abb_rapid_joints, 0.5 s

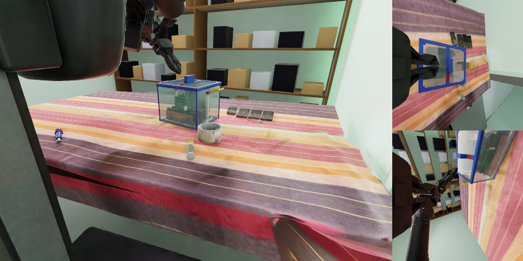R joints 63 -155 -40 -147 78 50 72, 404 38 349, 81 42 -42, -35 91 23, 0. L joints 93 160 83 -59 42 11 -66, 534 -42 219, -19 -61 -77, -95 30 -1, 0. Camera -361 -415 321, 88 28 -38, 31 -95 0
T_ROB_R: MoveAbsJ [62.7,-155.2,-39.6,-147.3,78.0,50.5,72.3], vmax, fine, tool0;
T_ROB_R: g_MoveTo 0.0;
T_ROB_L: MoveAbsJ [92.8,160.4,83.0,-58.6,42.1,10.5,-65.9], vmax, fine, tool0;
T_ROB_L: g_MoveTo 0.0;

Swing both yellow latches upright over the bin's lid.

T_ROB_L: MoveAbsJ [88.5,156.1,77.0,-57.0,28.3,12.2,-71.1], vmax, fine, tool0;
